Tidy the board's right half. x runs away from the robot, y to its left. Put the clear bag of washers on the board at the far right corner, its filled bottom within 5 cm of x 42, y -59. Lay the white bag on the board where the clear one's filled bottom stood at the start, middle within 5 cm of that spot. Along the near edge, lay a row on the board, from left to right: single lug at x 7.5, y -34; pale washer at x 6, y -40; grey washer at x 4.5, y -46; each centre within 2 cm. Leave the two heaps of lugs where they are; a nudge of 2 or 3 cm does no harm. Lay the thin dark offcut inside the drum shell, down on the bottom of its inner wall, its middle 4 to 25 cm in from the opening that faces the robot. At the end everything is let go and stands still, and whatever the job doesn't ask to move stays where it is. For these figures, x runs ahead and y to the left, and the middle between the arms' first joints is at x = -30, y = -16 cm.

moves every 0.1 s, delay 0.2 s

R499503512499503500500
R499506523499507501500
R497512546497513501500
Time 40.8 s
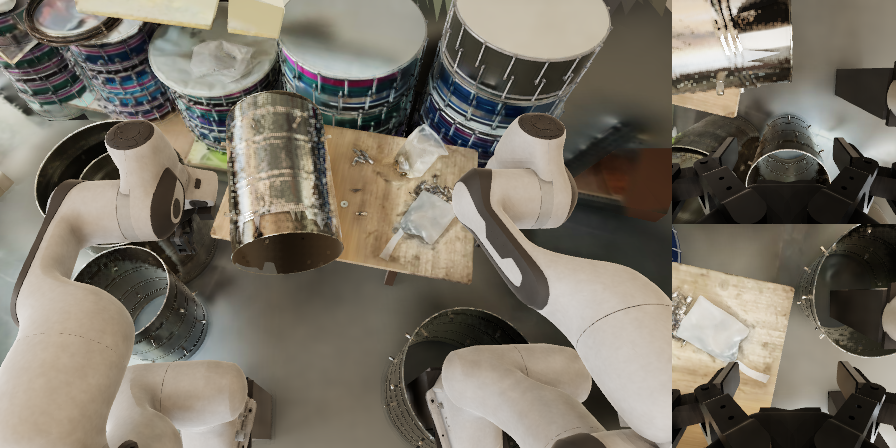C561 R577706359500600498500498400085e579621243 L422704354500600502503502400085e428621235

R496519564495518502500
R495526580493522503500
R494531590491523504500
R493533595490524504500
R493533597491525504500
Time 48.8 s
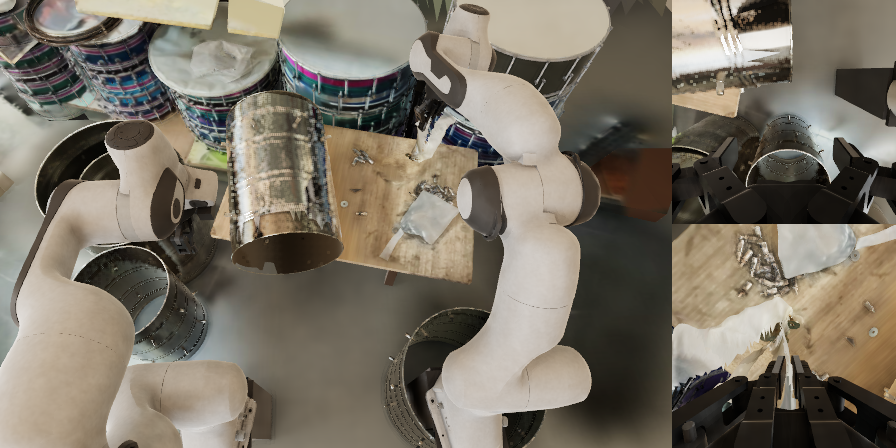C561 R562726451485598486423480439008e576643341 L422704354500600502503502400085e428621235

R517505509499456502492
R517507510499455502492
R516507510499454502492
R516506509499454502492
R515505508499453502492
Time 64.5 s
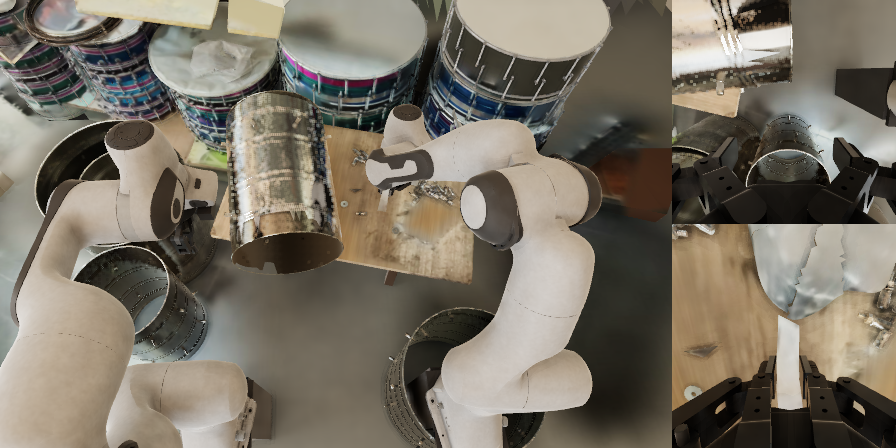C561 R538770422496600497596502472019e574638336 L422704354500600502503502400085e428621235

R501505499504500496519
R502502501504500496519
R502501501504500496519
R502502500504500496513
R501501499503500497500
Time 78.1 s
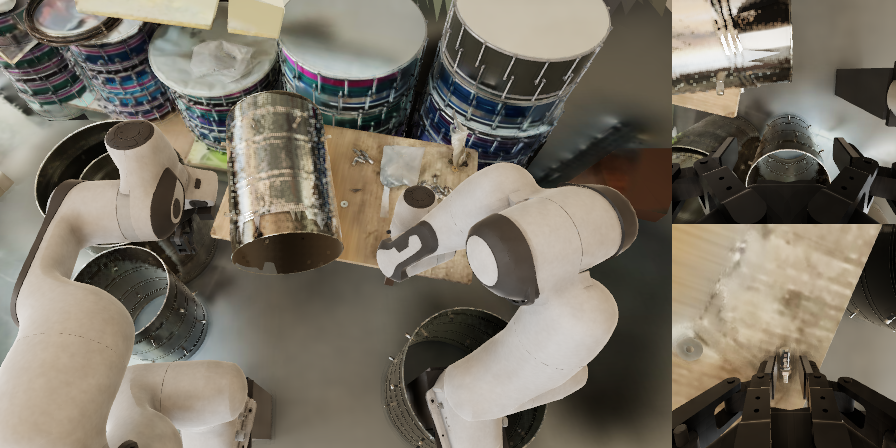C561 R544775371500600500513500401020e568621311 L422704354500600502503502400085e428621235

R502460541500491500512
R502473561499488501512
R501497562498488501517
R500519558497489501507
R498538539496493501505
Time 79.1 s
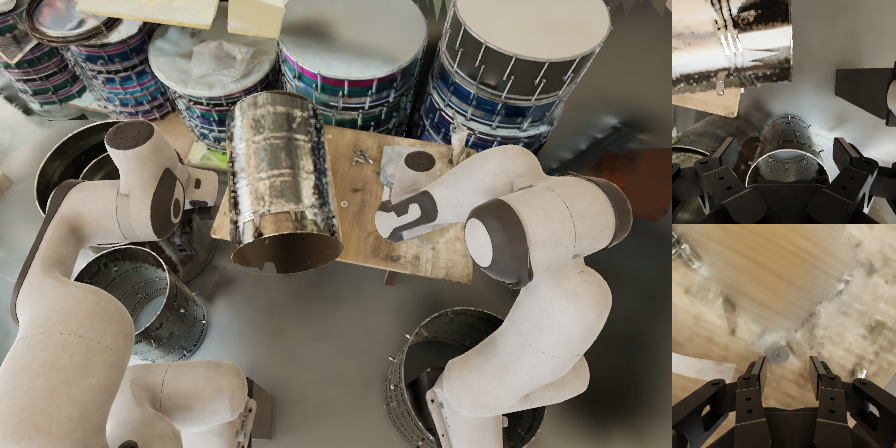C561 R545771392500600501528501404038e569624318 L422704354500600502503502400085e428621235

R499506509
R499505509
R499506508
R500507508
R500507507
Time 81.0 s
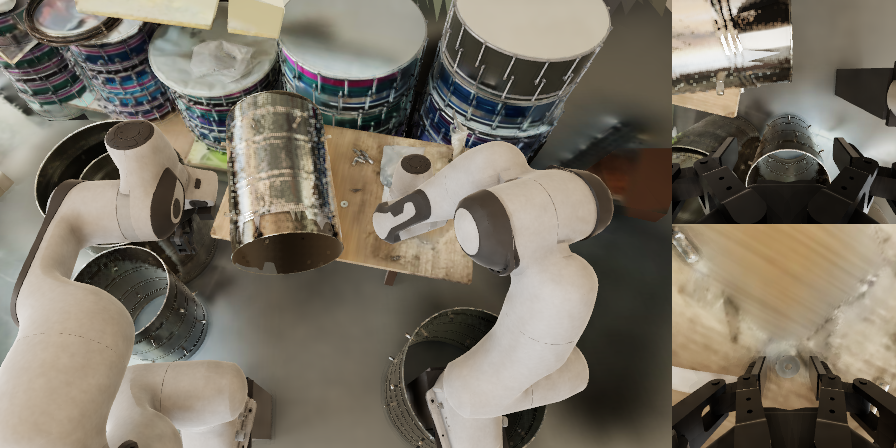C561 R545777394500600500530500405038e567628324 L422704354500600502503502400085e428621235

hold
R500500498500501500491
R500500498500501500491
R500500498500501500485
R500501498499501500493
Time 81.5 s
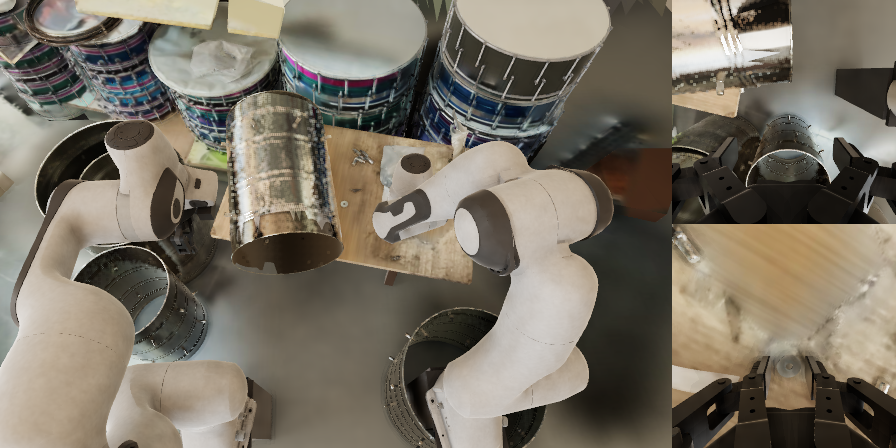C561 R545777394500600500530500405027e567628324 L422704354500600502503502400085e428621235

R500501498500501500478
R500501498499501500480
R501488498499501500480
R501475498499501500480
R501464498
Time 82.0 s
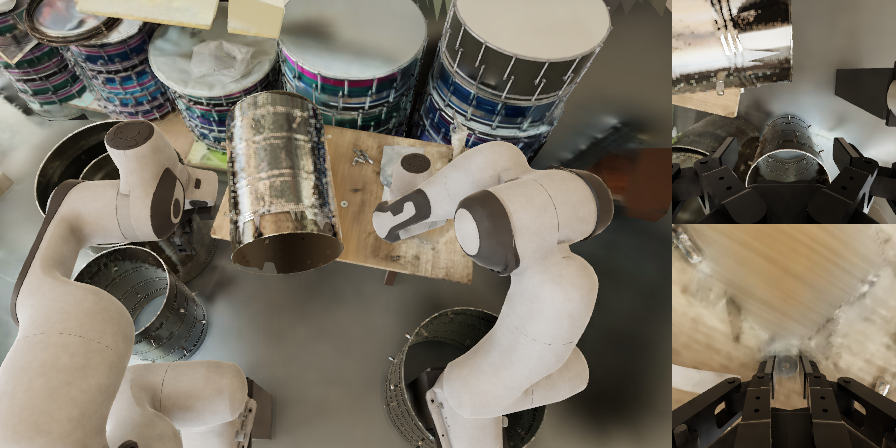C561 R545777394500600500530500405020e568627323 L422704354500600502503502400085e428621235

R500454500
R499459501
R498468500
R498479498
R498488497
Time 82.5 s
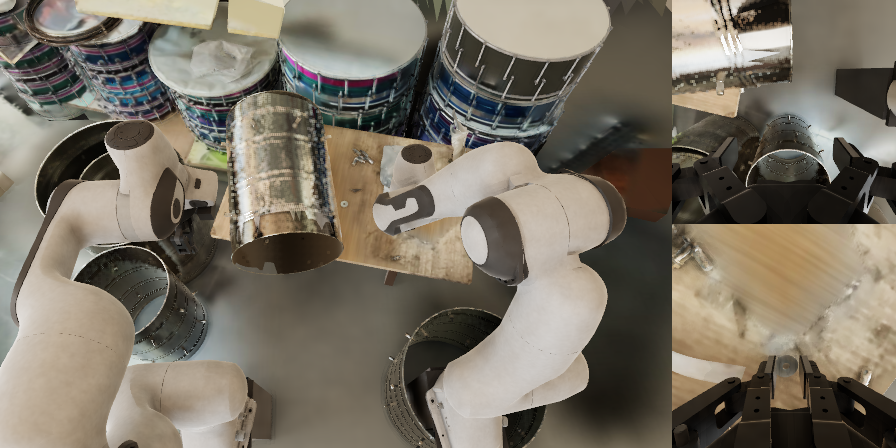C561 R545769394502600498530498404020e568624319 L422704354500600502503502400085e428621235

R500493496
R501495496
R503496498
R503497500
R502498501
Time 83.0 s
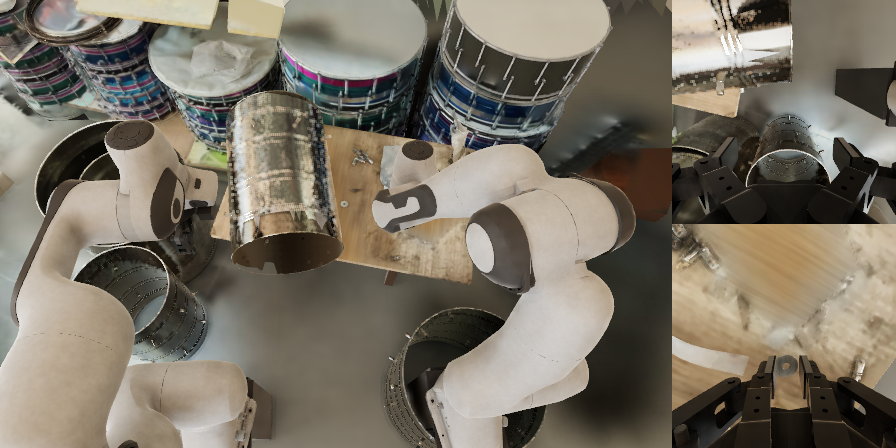C561 R544765394501600499529499404020e569623315 L422704354500600502503502400085e428621235

hold
hold
R498501500
hold
hold
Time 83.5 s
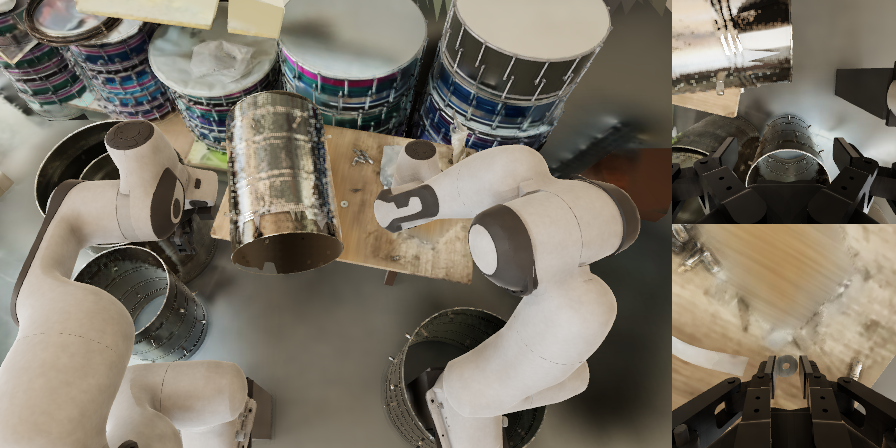C561 R545765394500600499529499404020e570622314 L422704354500600502503502400085e428621235

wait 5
R508501493
R516501485501501500490
R531501470501502500490
R544499458501503500490
R555496447501504500490
R560493441502505500490
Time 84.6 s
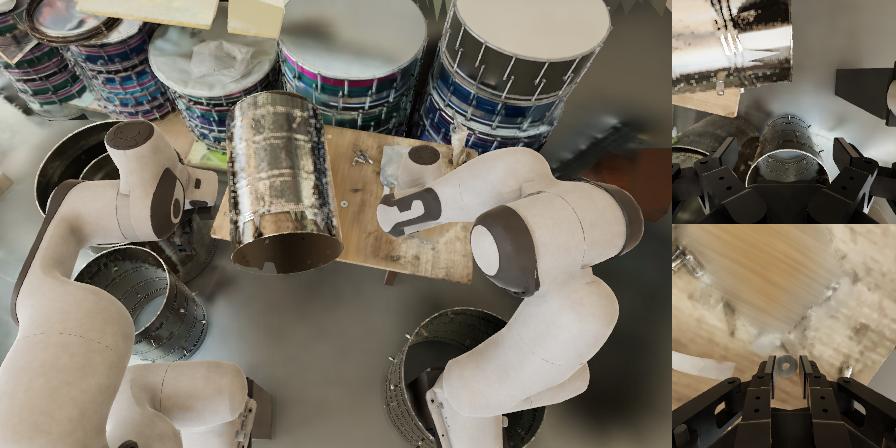C561 R549766389500600498528498404020e571621313 L422704354500600502503502400085e428621235

R559494441503505500490
R556496442503504500490
R540507457502503500490
R525519472
R511523488
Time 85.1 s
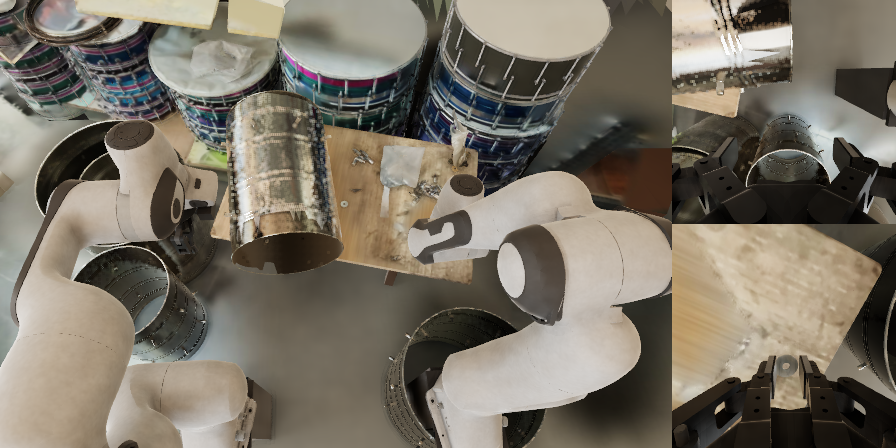C561 R570767369500600498522498403020e576616301 L422704354500600502503502400085e428621235

R503525498
R501523503
R501520505
R501515506
R501510507
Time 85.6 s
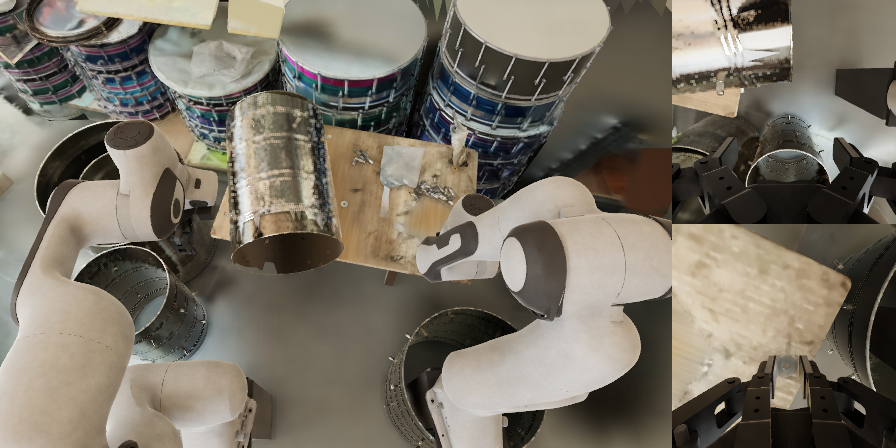C561 R574773363500600500521500402020e577616302 L422704354500600502503502400085e428621235

R501506508
R501504509
R501504509
R501504509
R501505508501500500514
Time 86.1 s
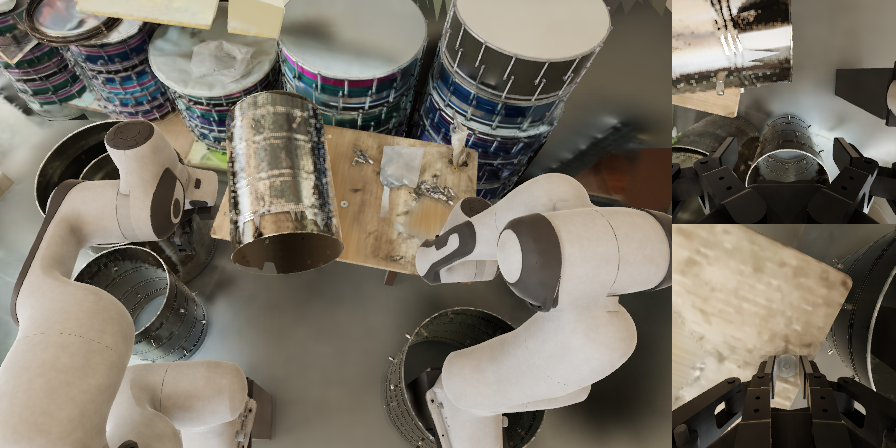C561 R574775362500600499521499402020e577618305 L422704354500600502503502400085e428621235

R501505505500500500511
R501504502500500500511
R501502500500500500506
hold
hold
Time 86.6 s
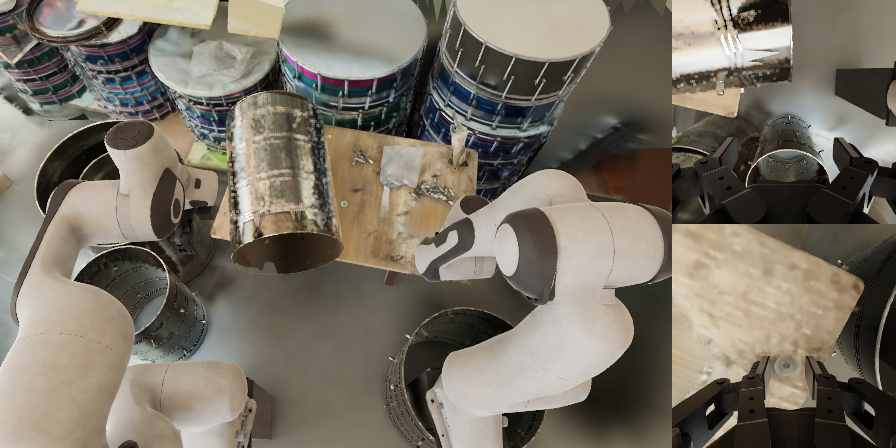C561 R574776365500600500521500402031e577618307 L422704354500600502503502400085e428621235

R499498499
R499498499
R499498499
R499498499
R499498499
R499498499
R499498499
R499498499
R499498499
R499498499
R499498499
R499498499
R499498498
R500499498
R500499498
R500500498
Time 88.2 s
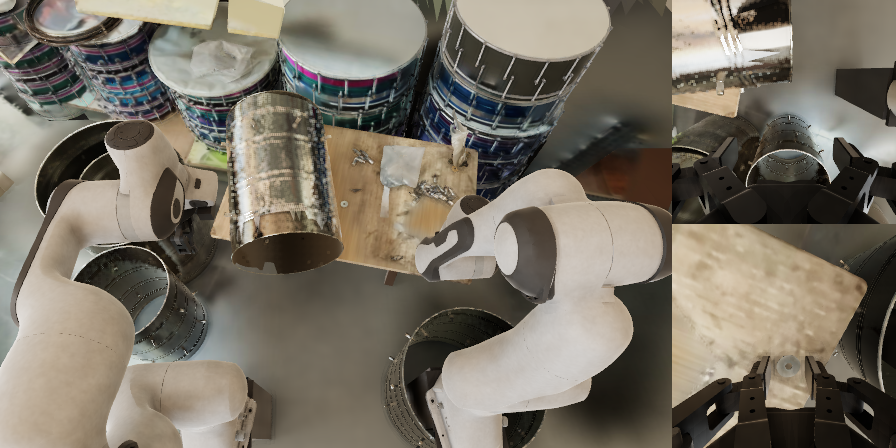C561 R574776365500600500521500402031e577619308 L422704354500600502503502400085e428621235

hold
hold
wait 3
R500487500500500500507
R500475500500500500507
R489462509499500501507
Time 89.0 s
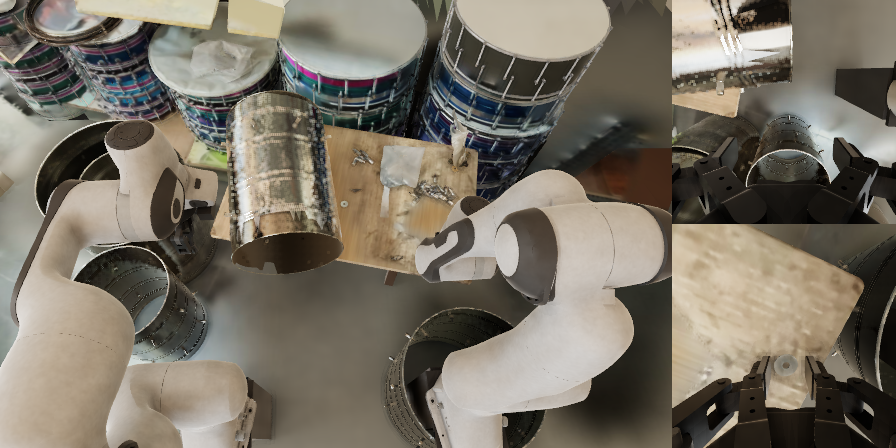C561 R574776364500600500521500402031e577618306 L422704354500600502503502400085e428621235

R478454518500501502500
R458463534500501503500
R443476547500501504500
R433492555499502504500
R429504559497504505500
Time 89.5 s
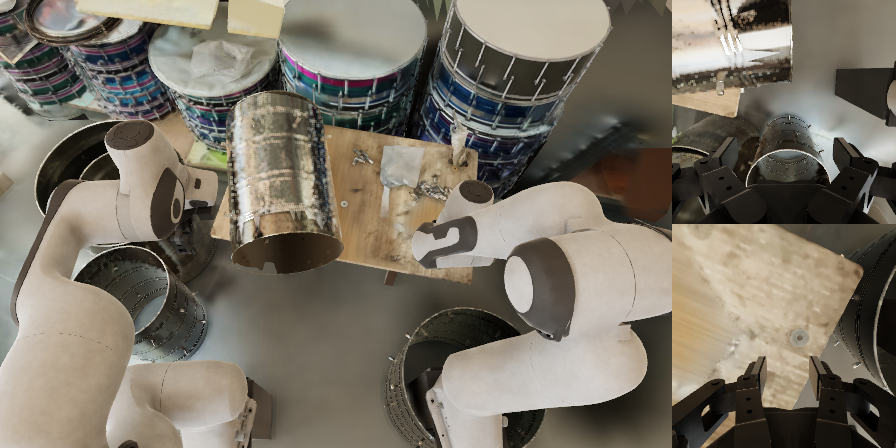C561 R568764369498600500521501402038e576615297 L422704354500600502503502400085e428621235

R429513562496505505500
R430518565495505505500
R431520566495505505500
R430519567496505505500
R430518567496505505500
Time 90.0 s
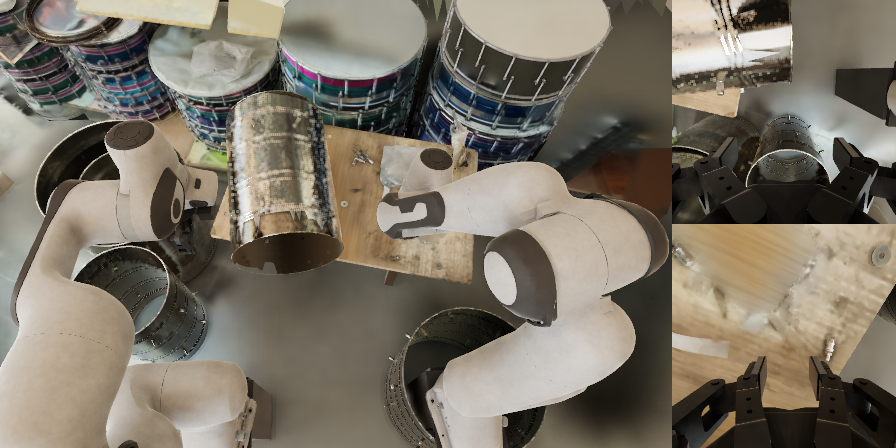C561 R544759385492600501520503402038e571617303 L422704354500600502503502400085e428621235

R429516567496505505500
R433519565496505504500
R436522562497506504500
R454534548497505503500
R471545534497504502500
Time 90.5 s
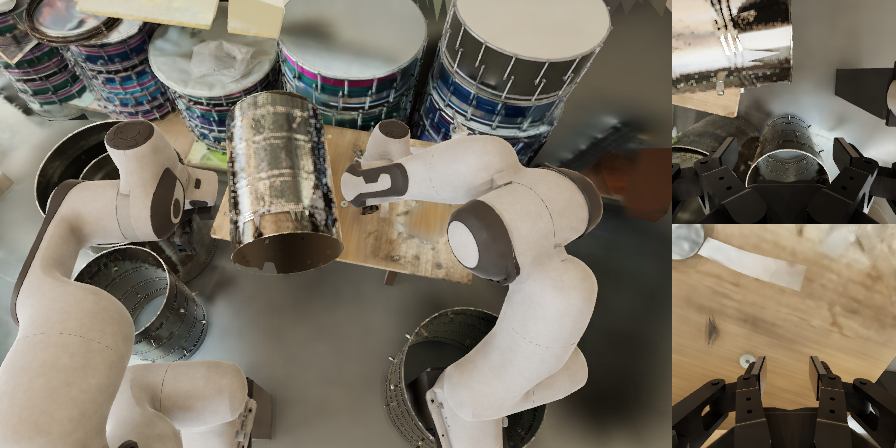C561 R516760407485599499518502402038e563628322 L422704354500600502503502400085e428621235

R487547521497504500500
R495543515498504500500
R498532513499504500500
R499522513500504500500
R499515512501503500500
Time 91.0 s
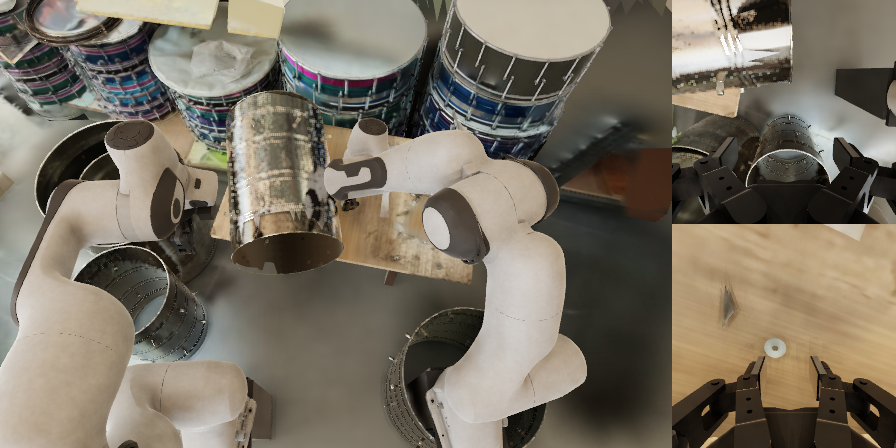C561 R505771414482598496516499401038e558638334 L422704354500600502503502400085e428621235

R499512512501503500500
R499512511501503500500
R500513511501503500500
R500513511500503500500
R500513510500503500500
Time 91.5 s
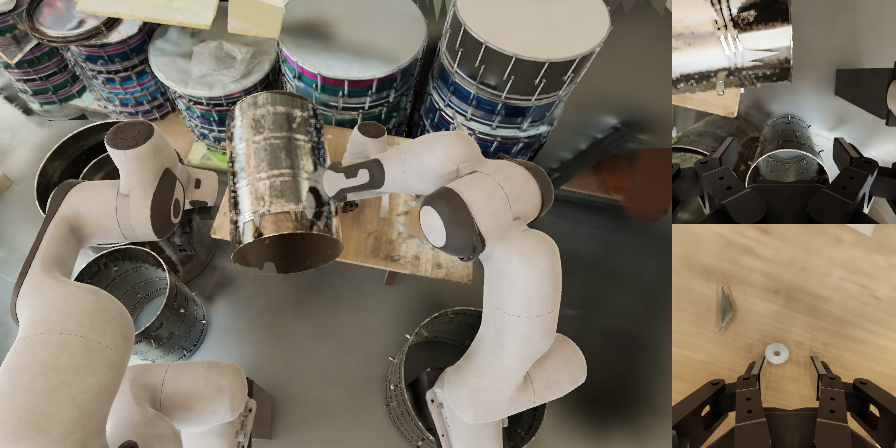C561 R505774414482598496516499401038e557640335 L422704354500600502503502400085e428621235

R500512510500503500500
R500512510500503500500
R500511511500503500500
R501511510500503500500
R502508508
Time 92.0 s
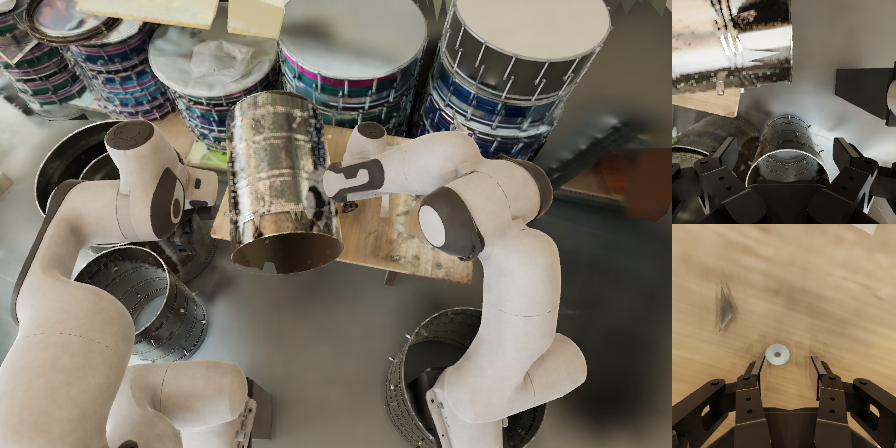C561 R505774415482598496516499401038e557641336 L422704354500600502503502400085e428621235

R503505505
R503502503
R503502501
R503502501
R503502500
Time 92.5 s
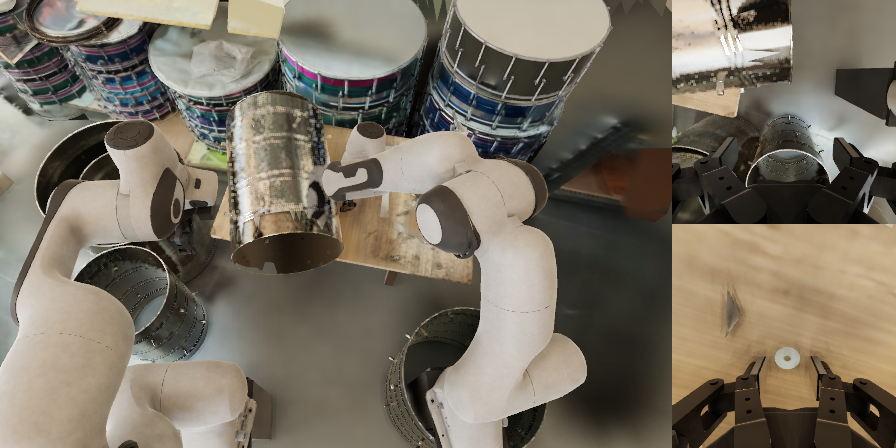C561 R504777417482598497513499401038e557643338 L422704354500600502503502400085e428621235

R503502500
R503502500
R503502500
R503502500
R503502500
R503502500
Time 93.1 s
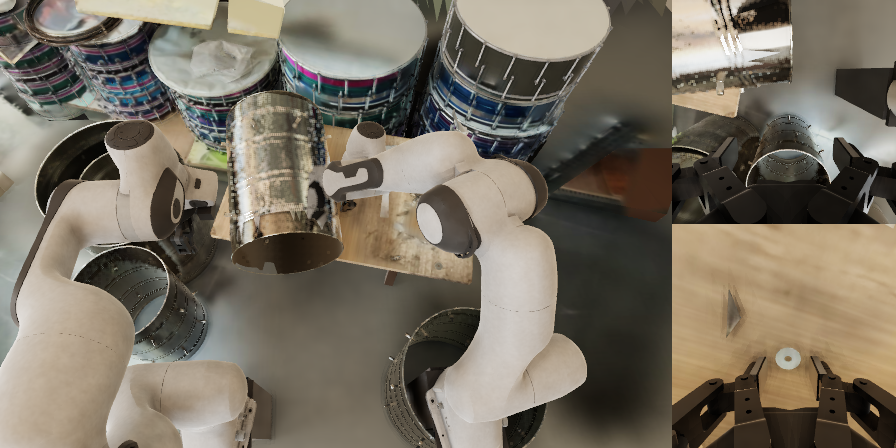C561 R504777417482598497513499401038e557643338 L422704354500600502503502400085e428621235

R503502500
R504501500500500499494
R506501500500500499494
R505501500500500499493
R505503498
R504503497
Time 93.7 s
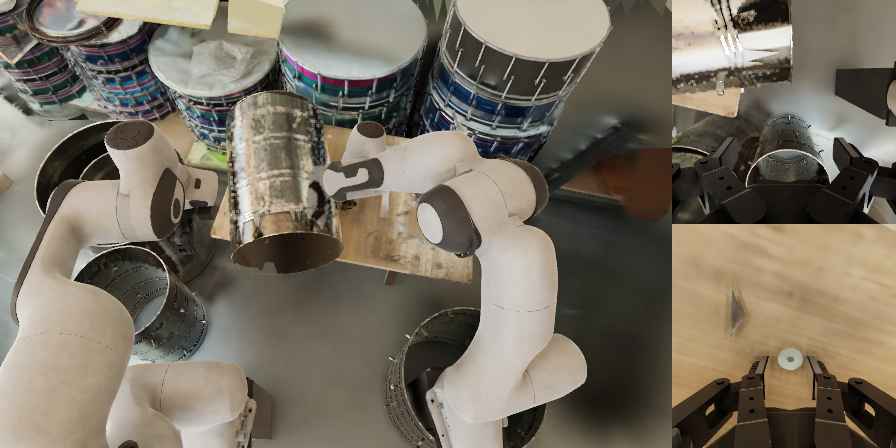C561 R505776418482598497513500401032e557643338 L422704354500600502503502400085e428621235

R504503497
R504503497500500499491
R503503497500500499491
R504503497500500499485
R503504496500500499493
R503504496500500499478
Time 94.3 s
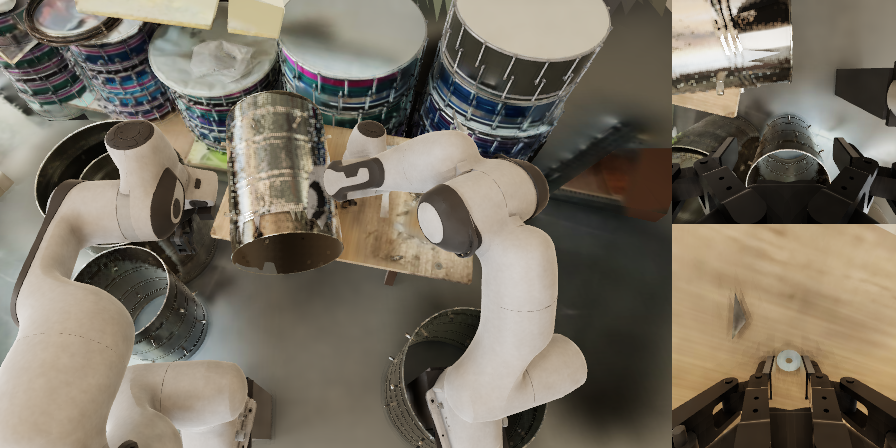C561 R505776418482598498513500401023e557643338 L422704354500600502503502400085e428621235

R503505495499500499482
R503492494499499499484
R504480494
R504469494
R505459494
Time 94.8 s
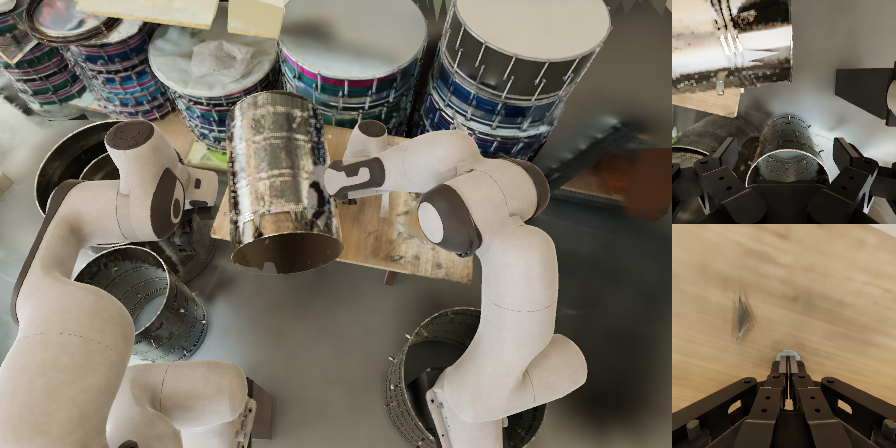C561 R505776419482598498513501401001e558643338 L422704354500600502503502400085e428621235

R503460494
R501465493
R500474492
R499481490
R499486491
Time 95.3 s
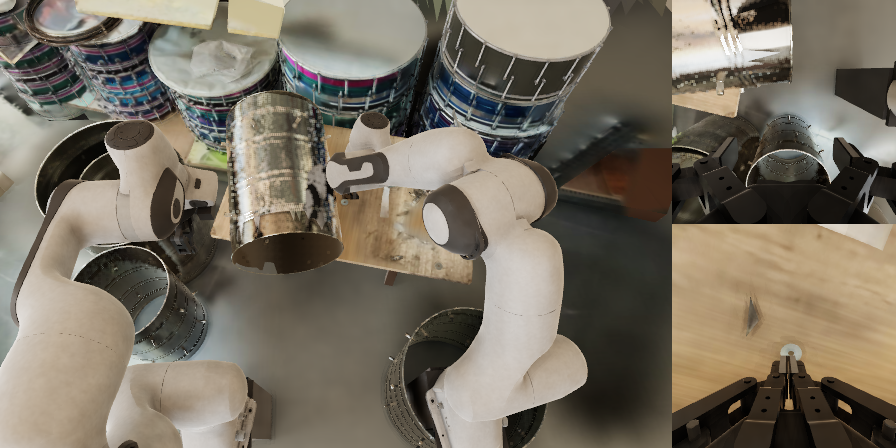C561 R507770420483598498513500401001e559640336 L422704354500600502503502400085e428621235

R499489492
R498493494
R498497496
R498500499
R498502501
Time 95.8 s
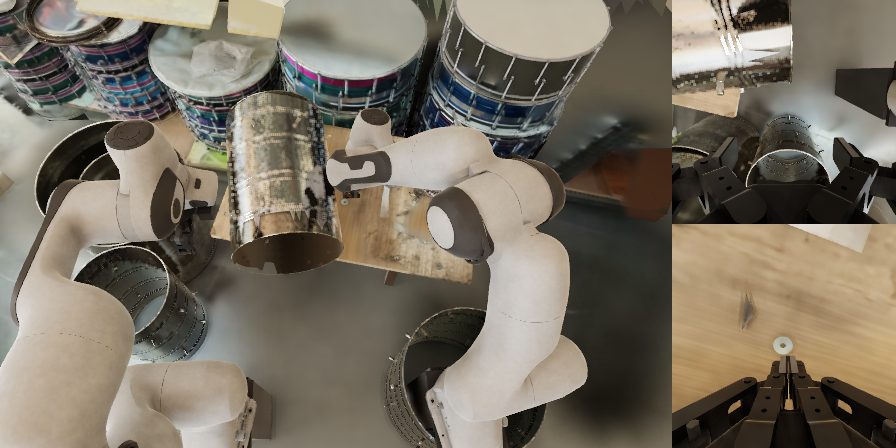C561 R507765418483599497514500401001e559637333 L422704354500600502503502400085e428621235

R499502502
R499502503
R499502503
R499502503
R498502503
R498502502
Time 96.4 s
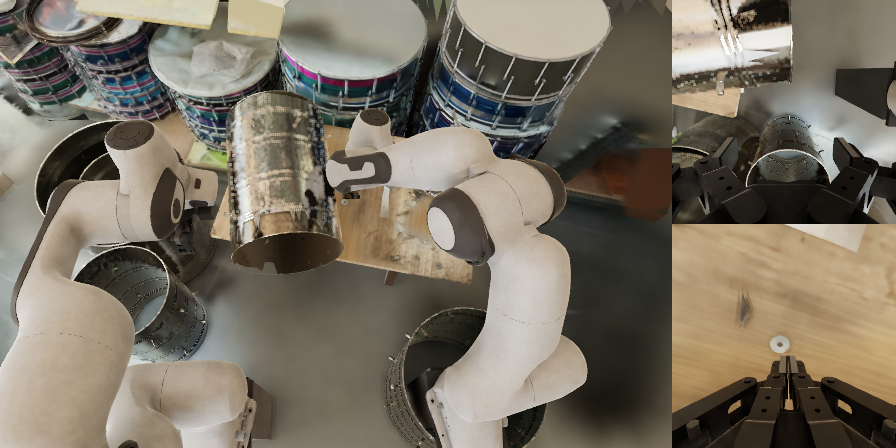C561 R507765417484599497514500401001e559636332 L422704354500600502503502400085e428621235

R497502502
R498502502
R498502503
R499501503
R499501503
R499500503
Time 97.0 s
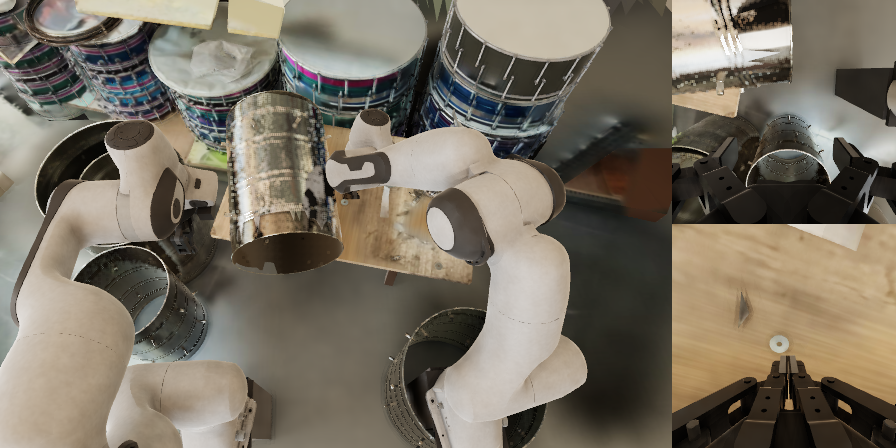C561 R507765417483599497514499401001e559636332 L422704354500600502503502400085e428621235

R499500502
hold
hold
hold
hold
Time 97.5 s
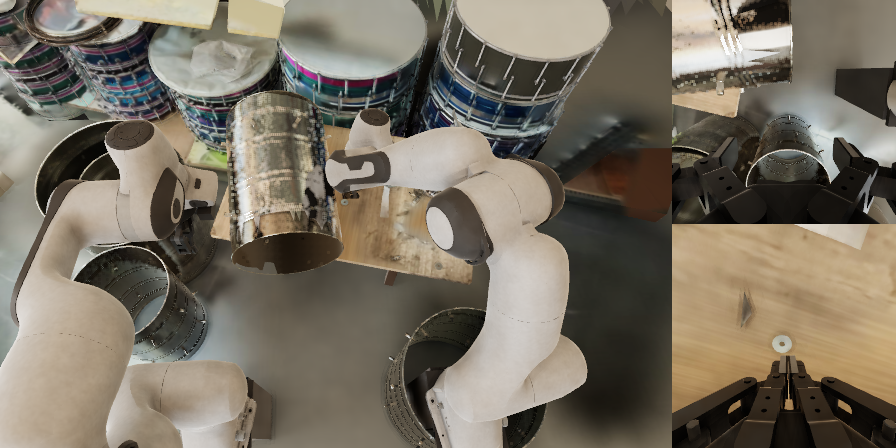C561 R507766417483599497513500401001e559637333 L422704354500600502503502400085e428621235

R496504501500505504514
R493508503500510507509
R489514505500516511509
R486519505500521514500
R487522502499519513500
R490523500499515510500
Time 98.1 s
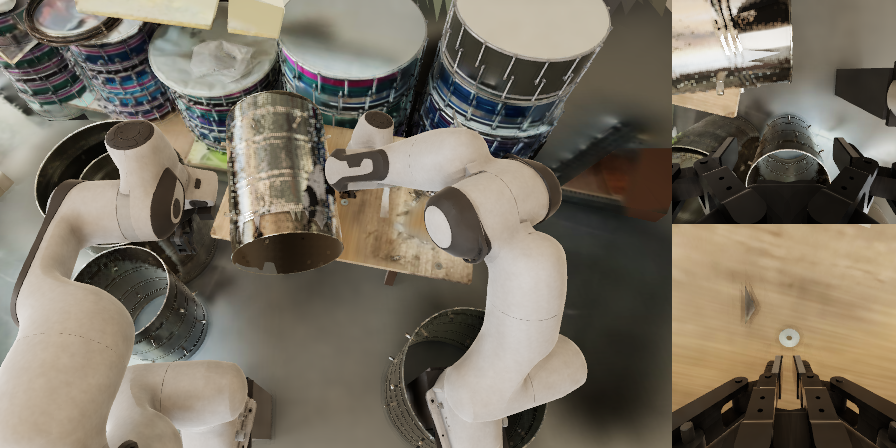C561 R504767420475597500503501400010e559638334 L422704354500600502503502400085e428621235

R495518497499509506500
R497512497499505503500
R498506496499503502500
R498501497
R498502497
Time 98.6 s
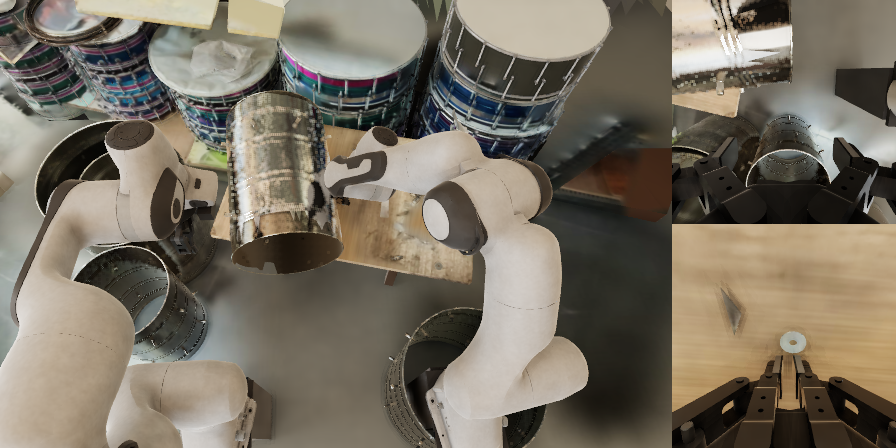C561 R501776421467594504488500401010e559643339 L422704354500600502503502400085e428621235

R498503497
R498503497
R498503497
R505503496499501500500
R511503495499501498500
R517503494498501495500
R524504493498501493500
R530504492498500491500
R536504491498500490500
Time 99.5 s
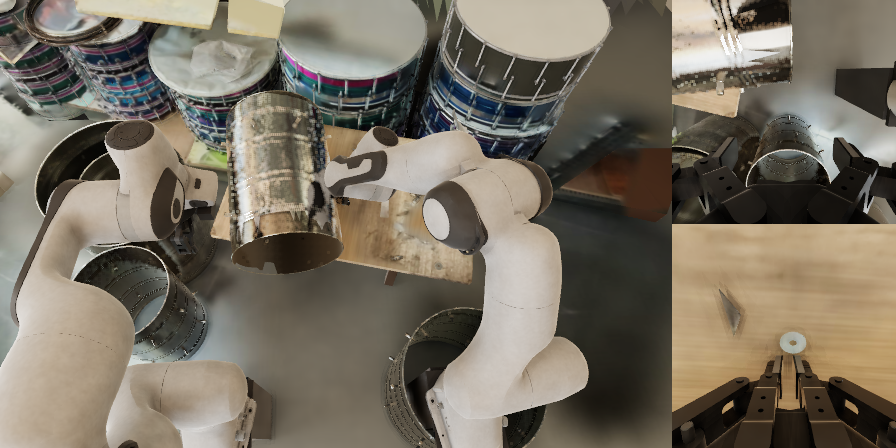C561 R501776421467594504486500401010e559643339 L422704354500600502503502400085e428621235

R539504489498499489500
R500500500500500500500
R500500500
R492500500
R492500500
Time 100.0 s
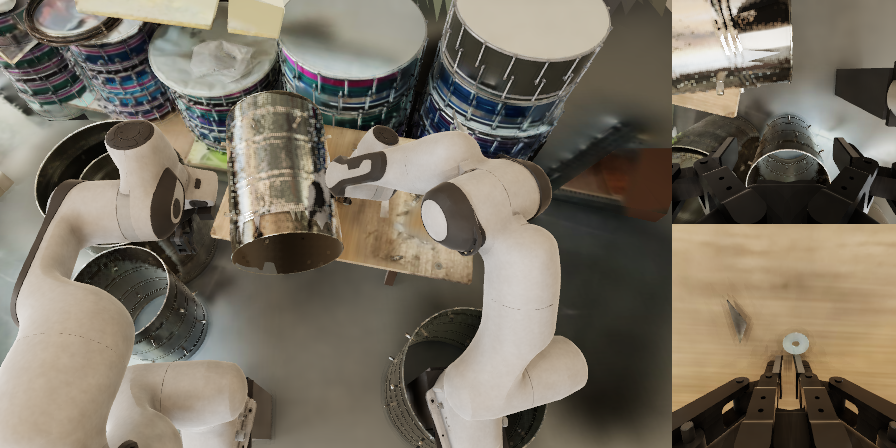C561 R503776421469595505485501401010e559643339 L422704354500600502503502400085e428621235

R493500497
R495500495
R499500494
R501500494
R504500493
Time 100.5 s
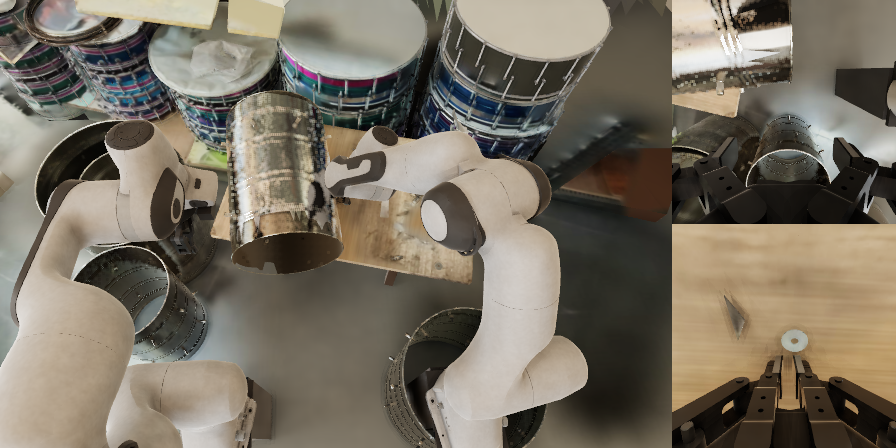C561 R502776421469595505485500401010e559643339 L422704354500600502503502400085e428621235

R507500493
R509500492
R512500492
R512500492
R512500492
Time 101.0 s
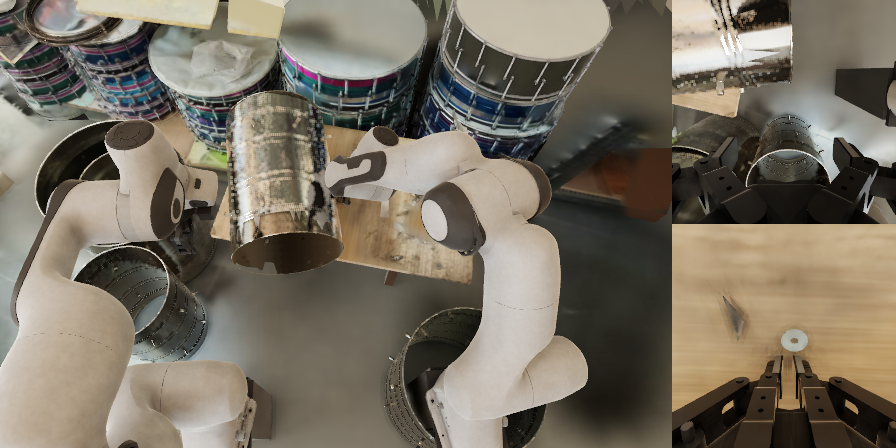C561 R502776421468595505484500401010e559643339 L422704354500600502503502400085e428621235

R512500492
R511500492
R511500492
R510500492
R509500492
